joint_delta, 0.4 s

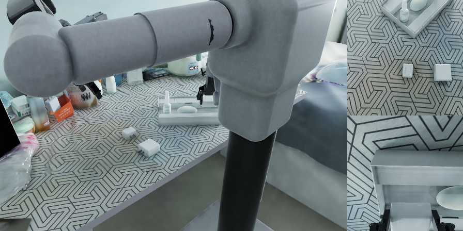R joints 83 35 -119 -128 -27 51 77, 269 -136 67, 24 -21 -95, 64 77 0, 58. L joints -86 83 86 -104 -25 23 -80, 360 302 224, 3 -39 -92, -100 -8 0, 70. Camera -370 643 613, 63 -58 -52, -68 -74 0

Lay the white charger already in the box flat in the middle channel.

R527474452513559517431487
